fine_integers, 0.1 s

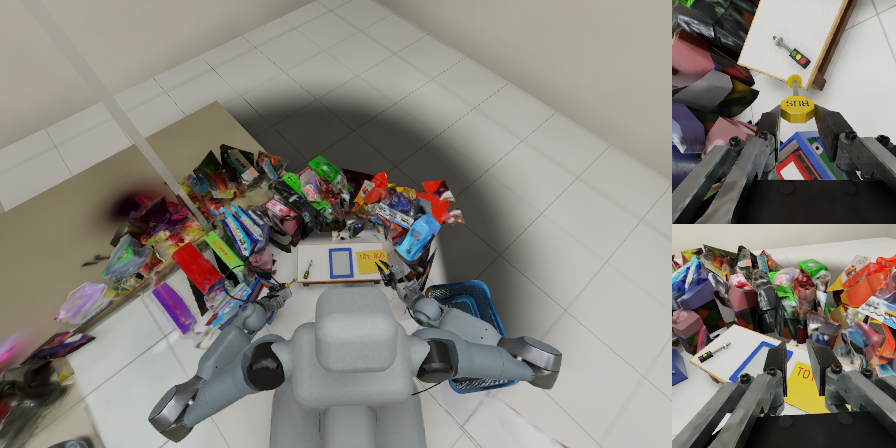R 403 -155 365, 80 47 -37, 50 -86 0, 20. L 349 249 249, 60 -28 -75, -78 -40 -48, 30. Camera -85 35 1647, 47 -1 -88, -3 -100 -1
40325,-15462,36534,-23029,-6259,-15602,2020,34854,24866,24891,-22932,16355,-10521,2983

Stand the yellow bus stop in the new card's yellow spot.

40322,-15463,36534,-23031,-6261,-15598,2062,33997,26500,25923,-22031,17927,-8839,2449
